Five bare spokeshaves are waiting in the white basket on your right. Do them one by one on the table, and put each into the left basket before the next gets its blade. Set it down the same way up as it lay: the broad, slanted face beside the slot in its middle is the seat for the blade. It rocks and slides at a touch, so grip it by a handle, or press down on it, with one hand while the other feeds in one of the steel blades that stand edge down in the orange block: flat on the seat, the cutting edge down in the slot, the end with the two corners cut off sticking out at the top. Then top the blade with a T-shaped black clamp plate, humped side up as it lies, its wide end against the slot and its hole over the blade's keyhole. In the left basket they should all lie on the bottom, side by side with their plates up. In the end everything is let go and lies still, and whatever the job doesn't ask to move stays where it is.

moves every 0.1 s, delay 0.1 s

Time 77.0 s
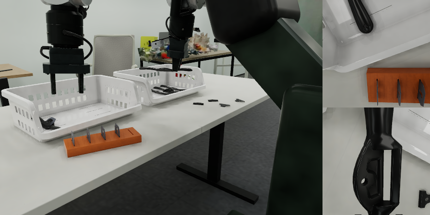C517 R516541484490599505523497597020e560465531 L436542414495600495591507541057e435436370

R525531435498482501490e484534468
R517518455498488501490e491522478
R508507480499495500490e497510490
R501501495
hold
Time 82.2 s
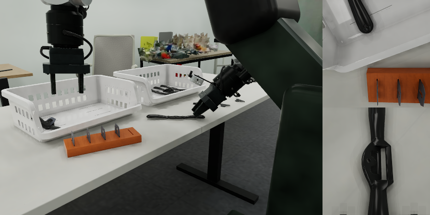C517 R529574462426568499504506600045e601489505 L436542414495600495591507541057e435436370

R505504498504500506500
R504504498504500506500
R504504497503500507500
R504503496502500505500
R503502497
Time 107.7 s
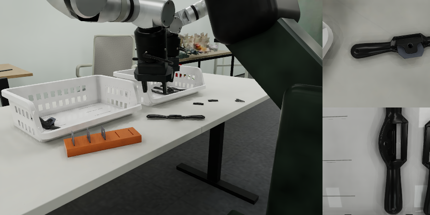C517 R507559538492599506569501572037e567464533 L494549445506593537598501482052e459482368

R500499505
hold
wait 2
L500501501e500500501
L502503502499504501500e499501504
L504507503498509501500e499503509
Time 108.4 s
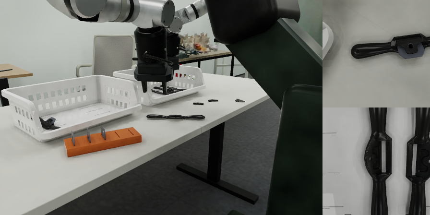C517 R507558540492599508569500572037e567463534 L494549445506593537598501480052e459482368

L506511505498513501500e498504513
L507514507497516502500e497505518
L509516508497519503500e497506523
L510516509497522504500e497506526
L510517510496524504500e498506529
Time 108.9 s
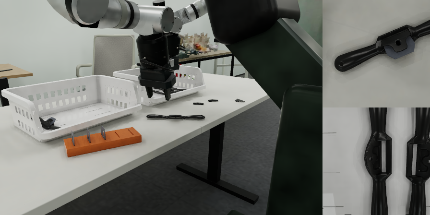C517 R507558540492599508569500572037e567463534 L497555448512595529588503453052e458484377

L509517511496526504500e498505532
L508517512497527504500e498503533
L506516512497528504500e498501534
L504515512497528504500e499499535
L502513512497527504500e499498535
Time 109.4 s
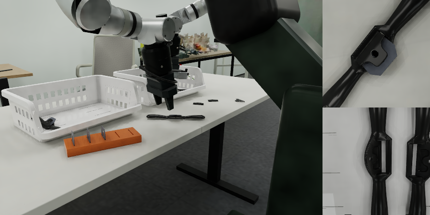C517 R507558540492599508569500572037e567463534 L502564453516597516555504417052e457485392

L501512512497526504500e501497534
L499510513497524504500e502496533
L498508512498522504500e502495530
L496506511498520504500e502494526
L496505509498518503500e502494523
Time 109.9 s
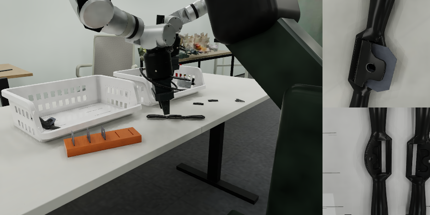C517 R507558540492599508569500572037e567463534 L501569458514599504513502401052e457484408

L496504509498514502500e502495518
L497503507499510502500e502496513
L498501504500505501500e501498508
Le500499503
hold
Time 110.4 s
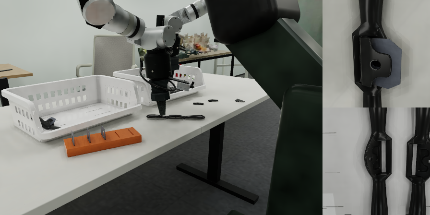C517 R507558540492599508569500572037e567463534 L500570462511599500494500400052e458482415

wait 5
L500502500
L500504500
L501504500
L502502500e499495508
L502503500e498494510
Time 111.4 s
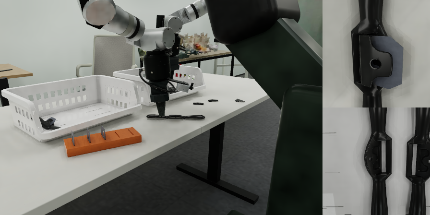C517 R507558540492599508569500572037e567463534 L500572461512599499495500400052e458482415

L499503502
L500504501
L501502501
L502502500
L502504500e501496508
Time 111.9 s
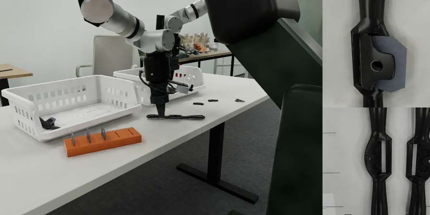C517 R507558540492599508569500572037e567463534 L499573462511599500495500400052e458480418

L502505500e501496509
L499502501
L501502501
L501503501
L502504501
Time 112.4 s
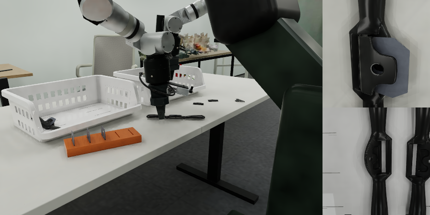C517 R507558540492599508569500572037e567463534 L499575462511599500494500400052e458479420

L502503500e501497507
L502503499e501496507
L500503501
L501504501
L502502501
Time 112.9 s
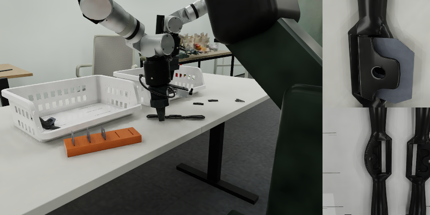C517 R507558540492599508569500572037e567463534 L499577462511599500494500400052e458478421

L502501499
L502501499
L502502499e501497506
L502502499e501497506
L500501501
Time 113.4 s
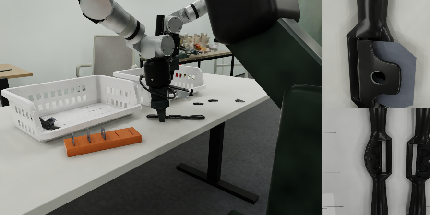C517 R507558540492599508569500572037e567463534 L500577462511599500494500400052e458478422

L501501501
L500500500
hold
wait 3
L501500500500500500460
L502500500499500501460
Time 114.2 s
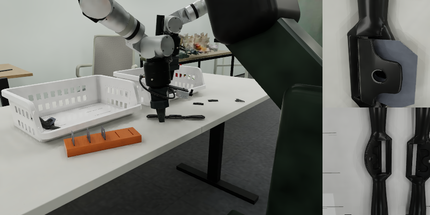C517 R507558540492599508569500572037e567463534 L500577462511599500494500400039e458478423

L502500500499500501461
L502500501500500500480
L501499500500500500480
L501499500500500500480
L501496501
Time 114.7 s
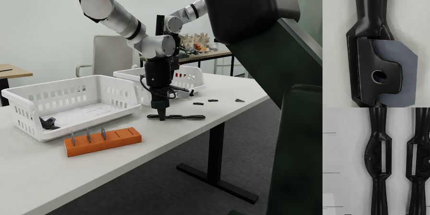C517 R507558540492599508569500572037e567463534 L500578462511599499494499400021e458477423

L500492501
L500482501
L500475502
L495467502501491499490
L489462500501483499490
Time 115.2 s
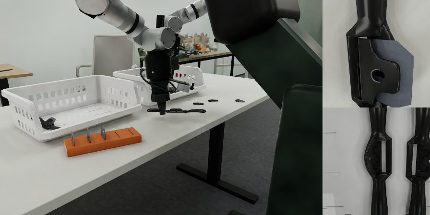C517 R507558540492599508569500572037e567463534 L500568461511599499499499400021e454473422

L483460498501481500490
L482460498501482500490
L480460498501482500490
L479460498501481500490
L478460497500481500490
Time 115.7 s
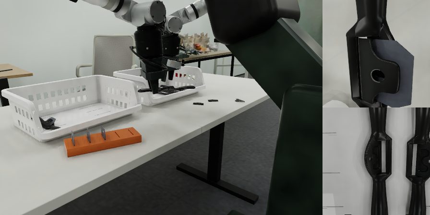C517 R507558540492599508569500572037e567463534 L491551459510599502530499405021e444465415

L478460497500481500490
L486476500501489500490
L495492502501497500490
hold
L502499501
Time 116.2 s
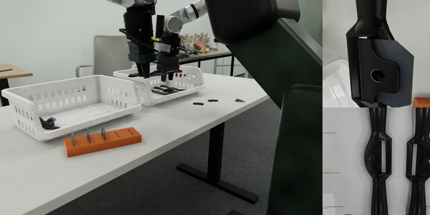C517 R507558540492599508569500572037e567463534 L485539458510599504548499412021e439458409

L501499501
L501499501
L501499501
L501499501
L501499501
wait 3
L499500502501497500490e500501498
L494500506501490499490e501505494
L487501510502480498490e501509488
L476503512502470498490e502513482
L467505511501463498490e503516476
L457507506500457498490e505517472
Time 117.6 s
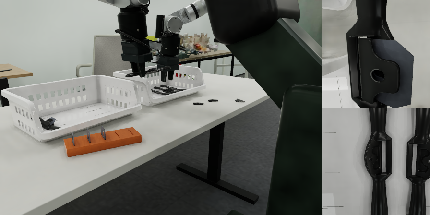C517 R507558540492599508569500572037e567463534 L476539463510599511579499439021e440463402

L449509499500452497490e506516468
L442511489499449498490e507515465
L437513479498448499490e508513464
L437514469497450499490e509511465
L440513461496453499490e509508466
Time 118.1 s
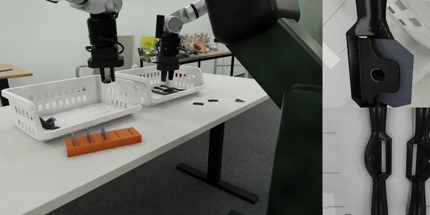C517 R507558540492599508569500572037e567463534 L451544459501599515599496515021e443469388

L447512457496457500490e509505470
L456509459497465501490e508503474
L468507465497474501490e507502480
L481504477498484501490e504501488
L492502490499494501490e501500495
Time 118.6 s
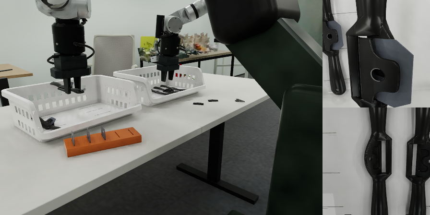C517 R507558540492599508569500572037e567463534 L429548441494599509571499571021e446472376

L497501497
hold
hold
hold
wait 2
L497509502e501504505
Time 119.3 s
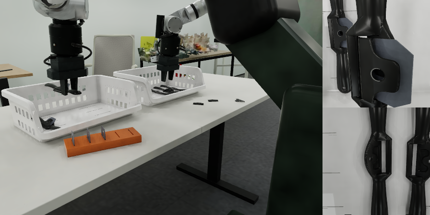C517 R507558540492599508569500572037e567463534 L428548439493599508569499573021e447472375

L493530506500499499490e506513514
L493545509e510520522
L497539507500500500490e509517519
L500518504e504508510
L501504502
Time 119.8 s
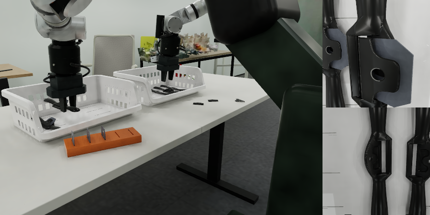C517 R507558540492599508569500572037e567463534 L425563441492599508568500573021e450478381

hold
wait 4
L499507502e501503505
L498521503e505508512
L499533501e509512517
L501528500e508511514
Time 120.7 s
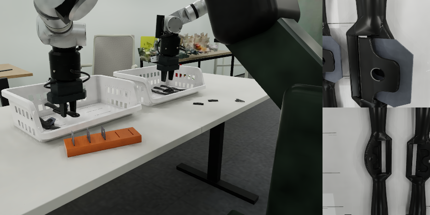C517 R507558540492599508569500572037e567463534 L424569442492599508568499573021e451479383

L502513500e504505508
L501503501
hold
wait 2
L500502500
L500503500
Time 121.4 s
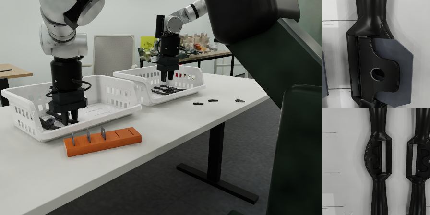C517 R507558540492599508569500572037e567463534 L425574442492599508568499573021e453482387

L500504500
L500504500
L500503500
hold
hold
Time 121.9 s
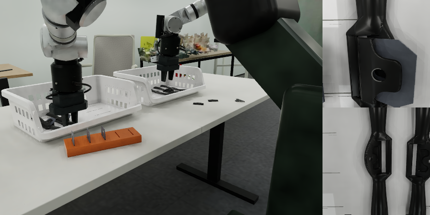C517 R507558540492599508569500572037e567463534 L425576442492599508568499573021e453482387

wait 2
L500499500500500500526
L500499500500500500526
L500499500500500500521
L500499499
L500485499
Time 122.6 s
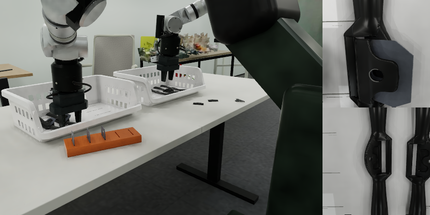C517 R507558540492599508569500572037e567463534 L425576443492599508568499573045e453481386

L499471498
L502464494
L508464490
L510467488497508501500
L509469487495515502500
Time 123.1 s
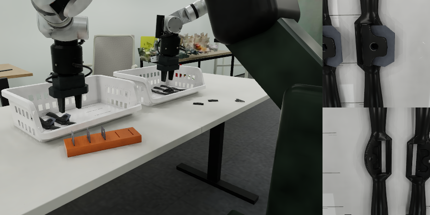C517 R507558540492599508569500572037e567463534 L427561441492599508570500571045e449477380

L510470487494518502500
L511470486494518502500
L506482491497511502500
L502494496499503501500
L501500498
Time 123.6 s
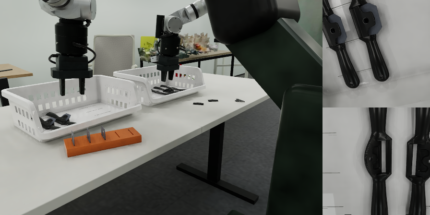C517 R507558540492599508569500572037e567463534 L431548437490599503585507552045e445470374

L501501498
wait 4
R499508501e497505497
R499527501e491516490
R501543499e486524483
R504539496e488522484
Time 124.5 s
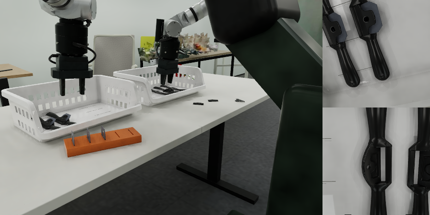C517 R507565541491599508569500572037e565465532 L431548436490599502585507552045e445470374

R502519495e494511491
R500505497
hold
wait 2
R500502500
R500504500
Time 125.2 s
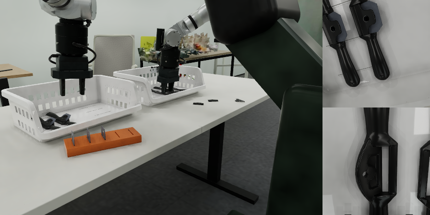C517 R507572540492599508569500572037e563470528 L431548436490599502585507552045e445470374

R500505499
R500504499
R500504499
R500504499
R500505498
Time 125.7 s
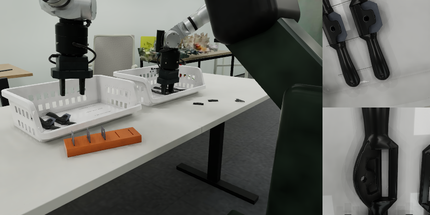C517 R507574540492599508569500572037e562471528 L431548436490599502585507552045e445470374

R500504498
R501503499
R501502499
R500502499
R500502499
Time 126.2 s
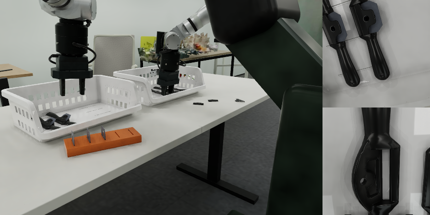C517 R507575540492599508569500572037e561472527 L431548436490599502585507552045e445470374

hold
R500502499
R500502499
R500502499
R500500500
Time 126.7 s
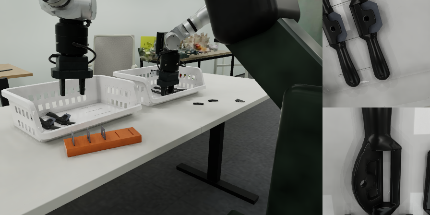C517 R507576540492599508569500572037e561472526 L431548436490599502585507552045e445470374

hold
R500499500
R500498500
R501498499
R501498500
R501499500500500500462 L500500500500500500513
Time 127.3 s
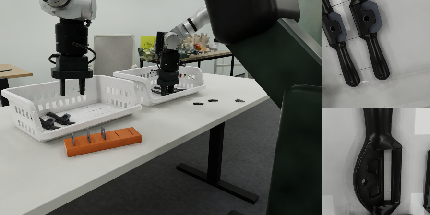C517 R507575540492599508569500572037e561472527 L431548436490599502585507552045e445470374

R501499500500499499462 L500500500500500500513
R501499500500499499476 L500500500500500500507
R500500500500500500480
R500500500500500500480
R500500500500500500480
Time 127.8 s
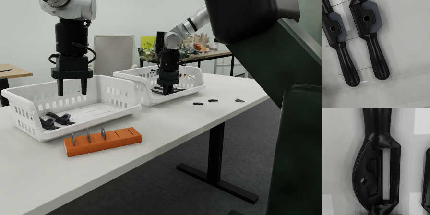C517 R508575540492599508569500573020e562471527 L431548436490599502585507552057e445470374

R500490500
R500480500
R499466502
R499458503
R498450504
R498445504
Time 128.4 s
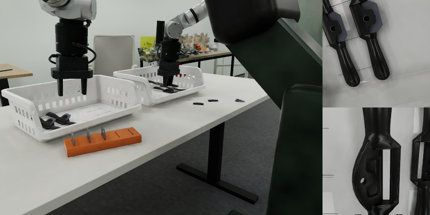C517 R508562539493599507569500573020e566464533 L431548436490599502585507552057e445470374

R498443504
R498443504
R498465503
R497487503
hold
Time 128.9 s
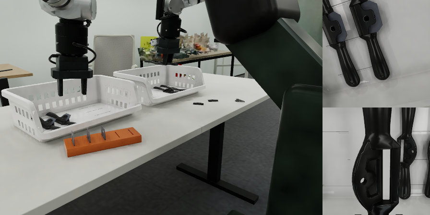C517 R508540540492599508569500573020e571452538 L431548436490599502585507552057e445470374

hold
R501499494500499499490e500500500
R503499478499495498490e500503499
R505498457499489498490e501506498
R508495442499485499490e501509497
R511491436499483499490e501510497
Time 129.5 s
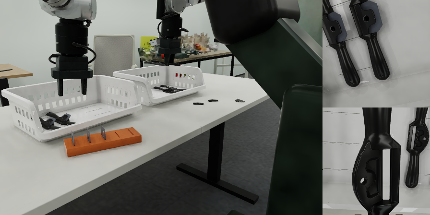C517 R510539529494600507561498579020e571453538 L431548436490599502585507552057e445470374

R513487438499483501490e501510496
R512485444499485503490e501510497
R510486457500488503490e501508497
R506490473500493502490e500506498
R502495489e500503499
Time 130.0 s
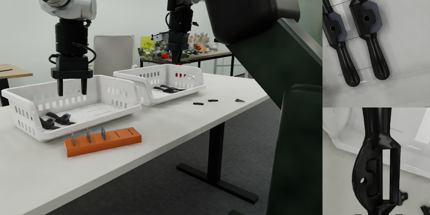C517 R515533503491599505540499592020e572458537 L431548436490599502585507552057e445470374

R500499498
hold
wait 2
R499502495500499500490e497502499
R499510482499496500490e488507496
R500519464499493499490e477513491
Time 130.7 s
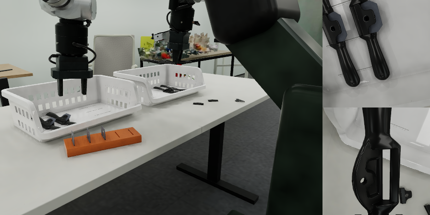C517 R516533499490599504538500592020e570459536 L431548436490599502585507552057e445470374

R502525449499490499490e467517486
R506528440499486499490e461518482
R511528439499484500490e460516478
R514525444500483501490e462514477
R516520453501484501490e466510477
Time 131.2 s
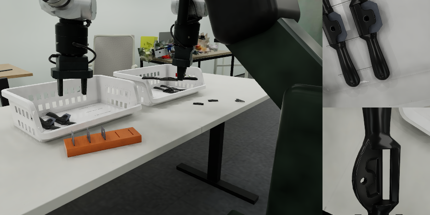C517 R520548472490599502516500599020e554467527 L431548436490599502585507552057e445470374

R514515465501487501490e473507481
R509509479500491500490e483503488
R504504492500496500490e493501495
hold
hold
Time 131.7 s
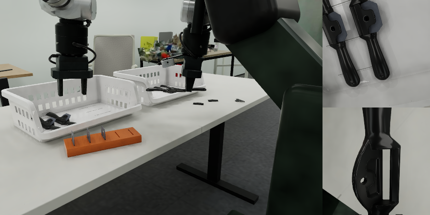C517 R524552462489599501504499600020e546470521 L431548436490599502585507552057e445470374

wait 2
R499507499e500503498
R498524499499501500490e503511493
R499544499e506519488
R502554500e507524483
R505550500501500499490e507523482
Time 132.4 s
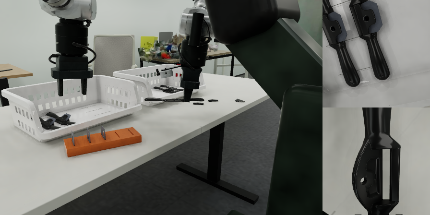C517 R522564462488599500504500600020e547474519 L431548436490599502585507552057e445470374

R505534500e506516487
R504515498e503508494
R502504498
hold
hold
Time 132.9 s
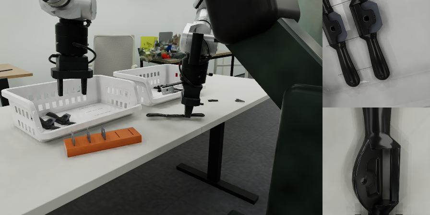C517 R524575462489599501504499600020e549480514 L431548436490599502585507552057e445470374

hold
R500502500
R500504500
R500504500e514509498
R501502500e514509499
R502501500
hold
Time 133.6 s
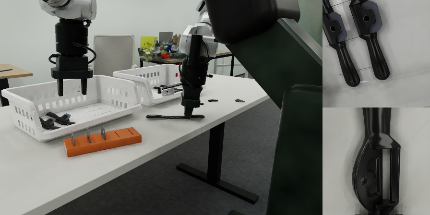C517 R524576462489599501504500600020e552482513 L431548436490599502585507552057e445470374

hold
R500500501500499500526
R500500501500499500526
R500499501500500500522
Re514507499
R502496500497501507500e531508506
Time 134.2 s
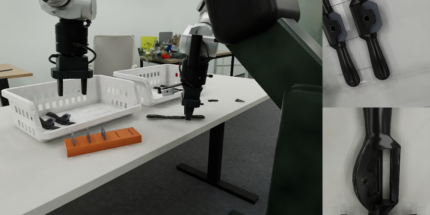C517 R523576462489599501503499600045e554482514 L431548436490599502585507552057e445470374

R507495499493502513500
R512495500493501515500
R512495501494502515500
R512496500495502514500e551504502
R512498500496502514500e552505497
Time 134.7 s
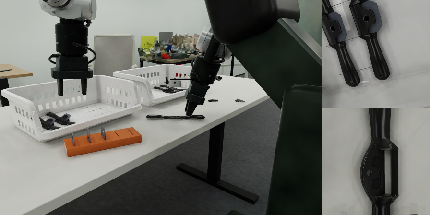C517 R524573462461591491503511599045e573484517 L431548436490599502585507552057e445470374

R513500500498504514500
R513501500500503513500
R510502500500502508500
R508503500501502507500
R505502501502502509500
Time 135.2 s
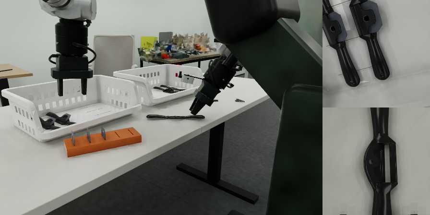C517 R527572462442581492504513599045e590486514 L431548436490599502585507552057e445470374

R508504499502501509500
R506503499502501504500
R505504500502501504500
R502502500503501507500
R506504499504501507500
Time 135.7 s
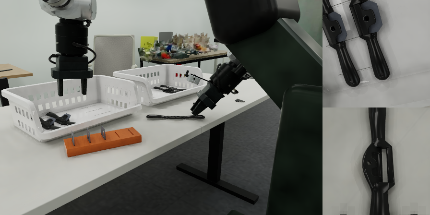C517 R529573462430572497504508600045e597488508 L431548436490599502585507552057e445470374

R505503498503501507500
R505504499503500507500
R504504500504500506500
R505504499505501506500
R504504498504501507500
